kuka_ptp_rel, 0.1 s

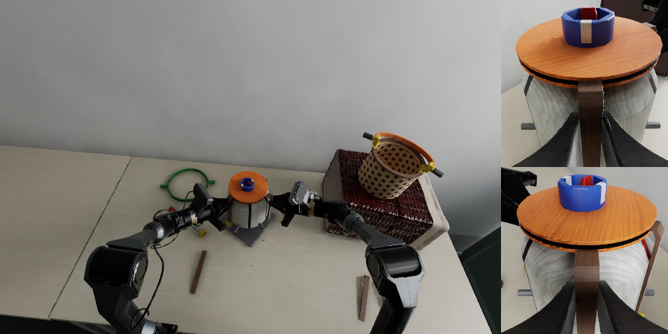R joints 14 112 -68 -85 -52 56, 409 -32 199, 34 88 -32, 93 -36 0, 15. L joints -4 97 -44 67 -48 -41, 388 124 196, 61 -73 -30, -77 -64 1, 15. Camera -111 36 962, 66 2 -75, 6 -100 3

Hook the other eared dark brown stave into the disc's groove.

R: GRIP(0.0)
L: PTP_REL {A1 -0.25, A2 0.16, A3 -0.28, A4 -0.13, A5 0.19, A6 -0.04}
L: GRIP(0.0)
